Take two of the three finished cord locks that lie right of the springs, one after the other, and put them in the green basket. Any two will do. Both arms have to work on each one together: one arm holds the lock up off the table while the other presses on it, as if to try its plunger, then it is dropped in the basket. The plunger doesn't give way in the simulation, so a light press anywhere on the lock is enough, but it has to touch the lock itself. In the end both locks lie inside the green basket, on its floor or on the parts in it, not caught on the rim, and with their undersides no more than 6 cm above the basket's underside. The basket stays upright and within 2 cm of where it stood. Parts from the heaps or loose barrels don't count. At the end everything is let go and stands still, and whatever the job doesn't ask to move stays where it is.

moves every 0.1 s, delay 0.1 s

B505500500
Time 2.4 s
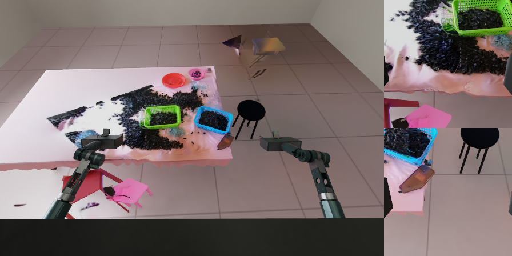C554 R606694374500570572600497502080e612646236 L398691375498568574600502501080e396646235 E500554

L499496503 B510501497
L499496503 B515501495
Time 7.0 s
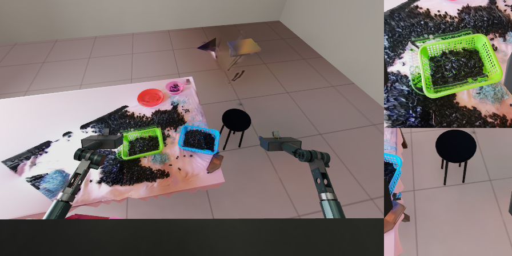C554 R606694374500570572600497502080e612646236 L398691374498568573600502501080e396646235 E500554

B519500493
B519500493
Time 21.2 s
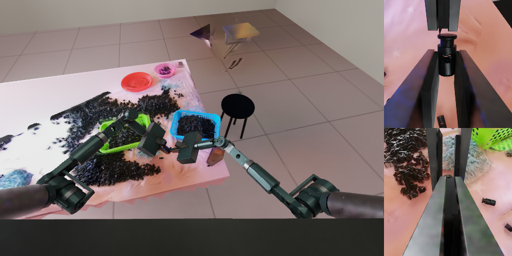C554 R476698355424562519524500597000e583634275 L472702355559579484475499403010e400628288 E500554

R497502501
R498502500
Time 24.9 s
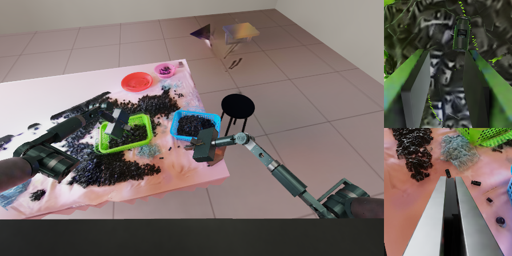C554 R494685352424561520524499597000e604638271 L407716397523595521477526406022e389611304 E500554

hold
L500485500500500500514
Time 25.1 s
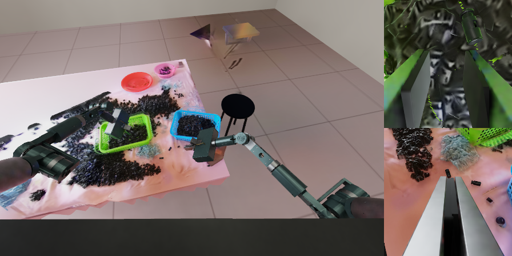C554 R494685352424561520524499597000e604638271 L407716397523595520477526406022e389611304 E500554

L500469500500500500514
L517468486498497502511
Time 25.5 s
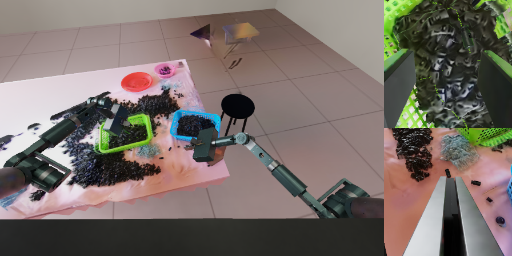C554 R494685352424561520524499597000e604638271 L412704392520596518480522405043e383617297 E500554

L552500462493491506500
L555503460493491506500
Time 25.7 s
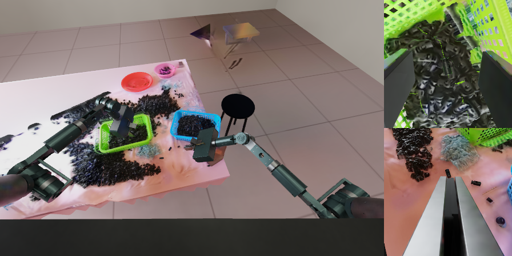C554 R494685352424561520524499597000e604638271 L422702385514598514486516402044e385621294 E500554

L555502460493491506500
L556502460493491505500
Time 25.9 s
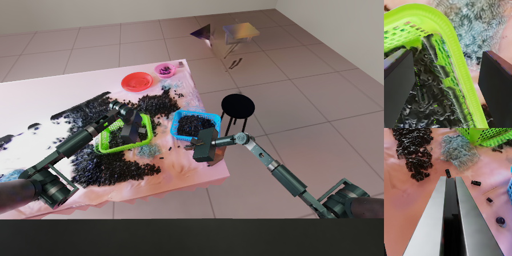C554 R494685352424561520524499597000e604638271 L433703376508599509493510401044e391624292 E500554

L556503460493491505500
L542512470494494504500
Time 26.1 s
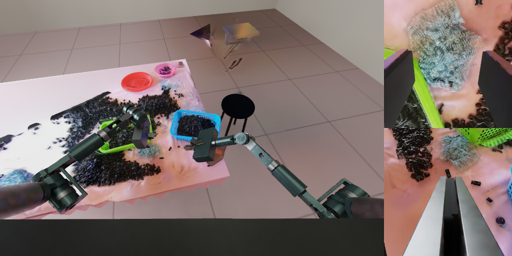C554 R494685352424561520524499597000e604638271 L445703367503600504501504400044e398626291 E500554

L529519481496497502500
L512521491498498502500
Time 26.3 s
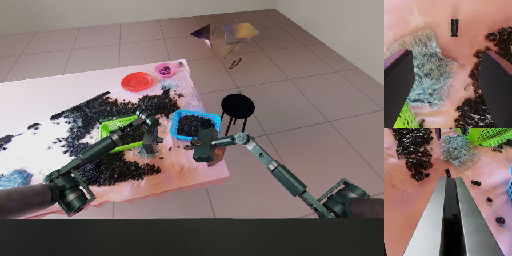C554 R494685352424561520524499597000e604638271 L454706361501600500504500400044e405627291 E500554

L504520498
L500511499
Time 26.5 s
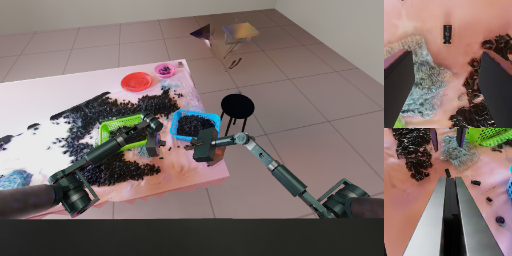C554 R494685352424561520524499597000e604638271 L455711360500600499505499400044e408627290 E500554

L500502499
hold
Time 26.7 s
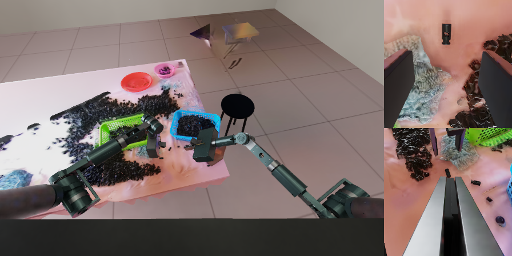C554 R494685352424561520524499597000e604638271 L455713360499600499506499400044e408627290 E500554

hold
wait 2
L500511500500500500481
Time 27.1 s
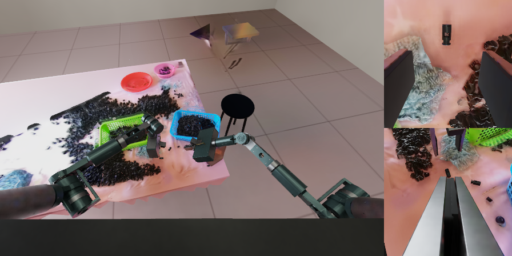C554 R494685352424561520524499597000e604638271 L455712360499600499506499400044e408627290 E500554

L500521500500500499481
L499530499500500500495
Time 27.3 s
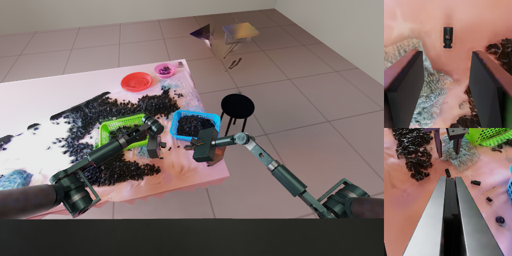C554 R494685352424561520524499597000e604638271 L455715360500600499505499400029e409627290 E500554

L499537500
L500529499
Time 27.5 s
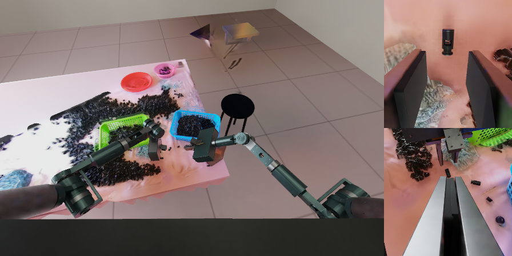C554 R494685352424561520524499597000e604638271 L455723360500600499505499400026e411627291 E500554

L500519499
L500512500e501494507
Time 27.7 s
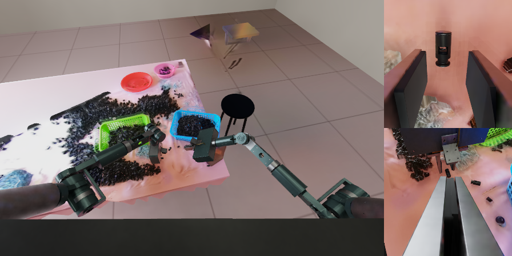C554 R494685352424561520524499597000e604638271 L455729359499600499505499400026e413626292 E500554

L500507500e498495507
L499503501
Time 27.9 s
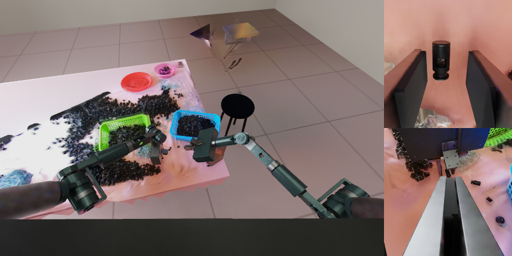C554 R494685352424561520524499597000e604638271 L456731359500600499505499400026e414625293 E500554

hold
hold
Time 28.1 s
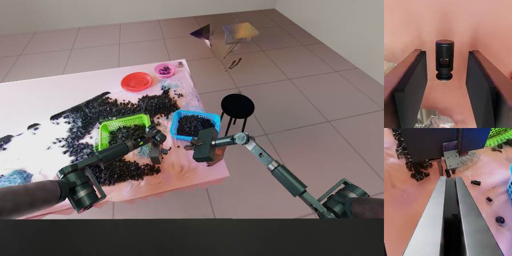C554 R494685352424561520524499597000e604638271 L456731360500600499505499400026e414624293 E500554

hold
L498501500500500499494
L497502501500500499494
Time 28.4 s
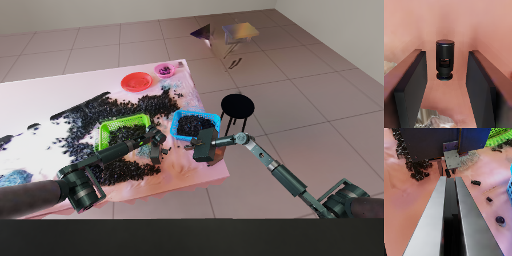C554 R494685352424561520524499597000e604638271 L456731360500600499505499400024e414624293 E500554

L498502501500500500484
L499501500500500500485
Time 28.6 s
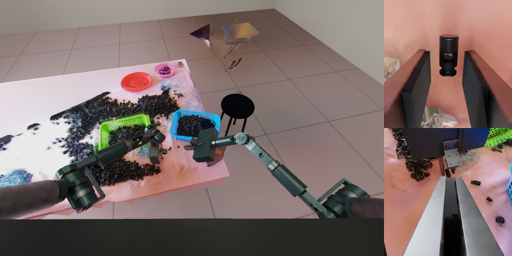C554 R494685352424561520524499597000e604638271 L455732360500600499505499400016e413624293 E500554

hold
hold
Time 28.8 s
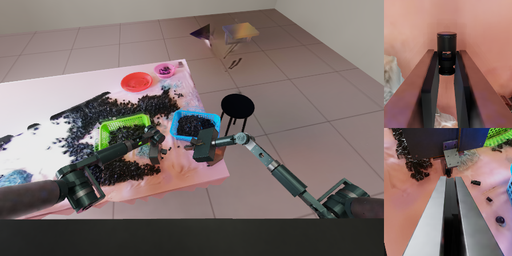C554 R494685352424561520524499597000e604638271 L454732360500600499505499400010e413625293 E500554

hold
R491502502 L501491500
R482502504 L500482500
R470502505 L501470500499504491500
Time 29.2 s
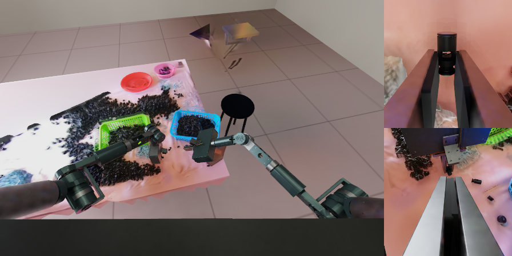C554 R493687352424562519525500597000e602638272 L455729360500600500505500400010e411625293 E500554

R462502507 L502460500498508482500e456506493
R460503507 L500462501498510477500e457503493
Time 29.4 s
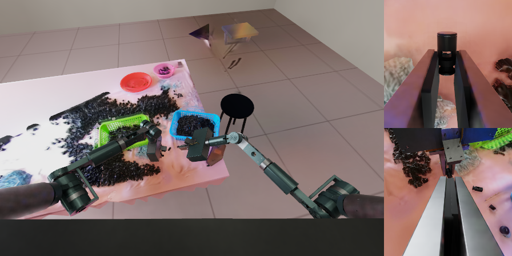C554 R486687353424562520525500597000e596636274 L457721360511599498500498400010e405627291 E500554

R460503508 L498468501498511475500
R461507508 L498469501497510475500
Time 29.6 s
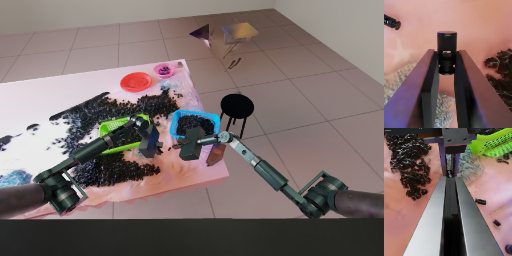C554 R477688355424562519524500597000e589634277 L457713360529596494491497400010e396627290 E500554

R462512507 L499469501497510475500
R471512505 L499476502498507481500
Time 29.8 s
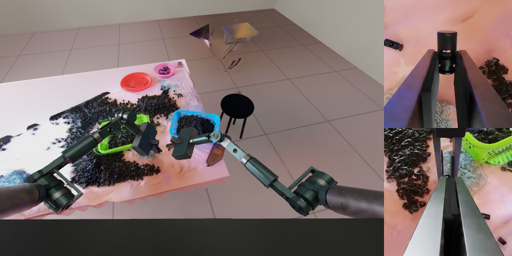C554 R469691357424562520524499597000e581631279 L457706359547588488481497402010e391626290 E500554

R480510503 L498483502499504487500
R488507502 L499491501499502493500
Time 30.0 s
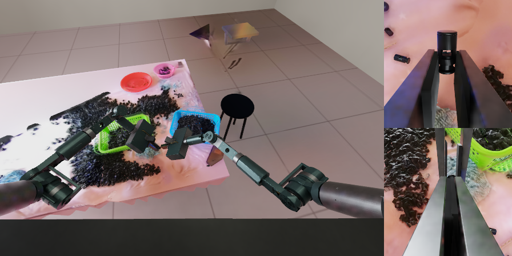C554 R463693358424562519524499597000e574628281 L457701360557581485477499403010e390625291 E500554

R492505502
R496502501
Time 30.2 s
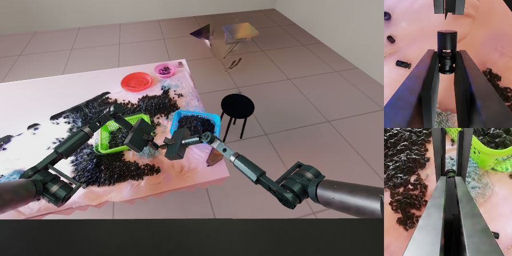C554 R462695358424562519524500597000e571626282 L456700360560579484475499403010e389624291 E500554

Re501497505
Re502498504
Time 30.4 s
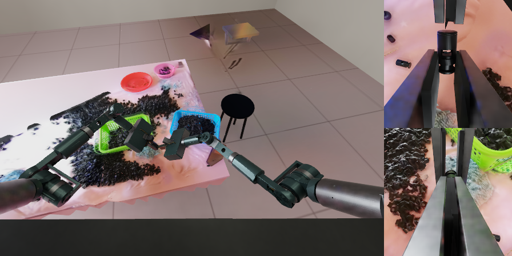C554 R461695358424561519524500597000e571625283 L456700360560579484475499403010e389624292 E500554

hold
hold
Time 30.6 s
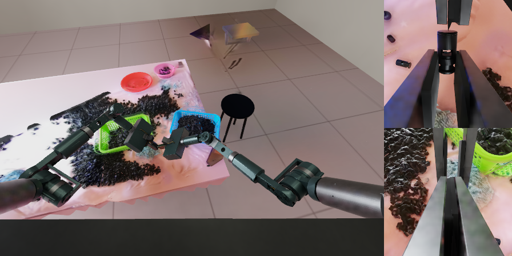C554 R460694358423561519524499597000e571625283 L456700360560579484475499403010e389624292 E500554

L500501500500500500504
L500501500
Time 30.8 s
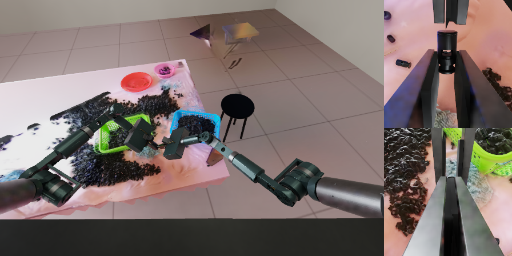C554 R460694359423561519524499597000e571625283 L456700360560579484475499403010e389624292 E500554

R498502501 L500500500
R497503501
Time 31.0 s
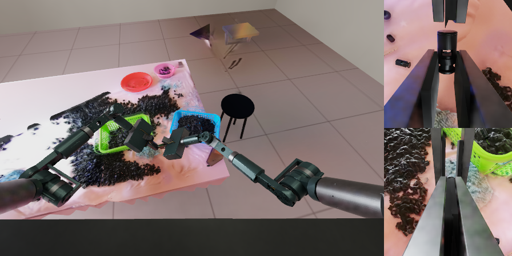C554 R461695359424562519524499597000e571625283 L456700360560579484476499403010e389624292 E500554

R497503501
R496502501
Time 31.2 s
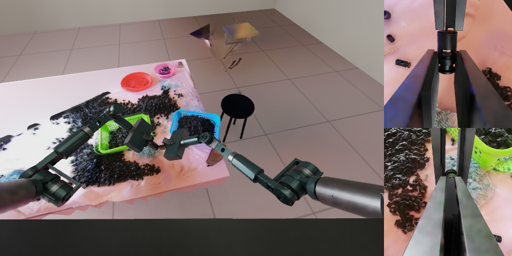C554 R460696359424562519524500597000e570624284 L456700360560579484476499403010e389624292 E500554

R498502500
R498501500
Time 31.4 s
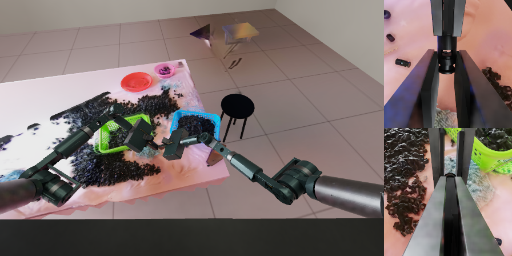C554 R460696359424562519524500597000e569624284 L456700360559579484476499403010e389624292 E500554

R497502501e498494506
R497502501e498493507
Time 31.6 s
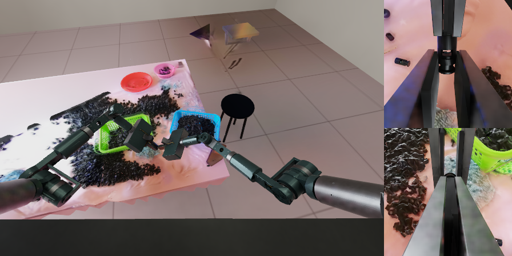C554 R459696359424562519524500597000e568623284 L455700360559579484476498403010e389624292 E500554

R500500500
R500500500
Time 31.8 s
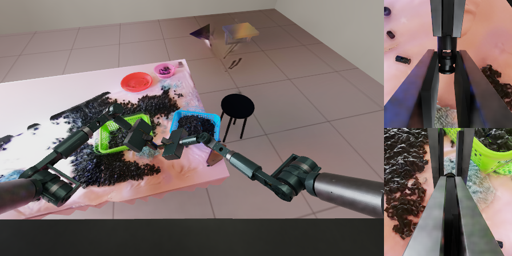C554 R459696359424562519524500597000e568622286 L455700360559579484476498403010e389624291 E500554

hold
hold
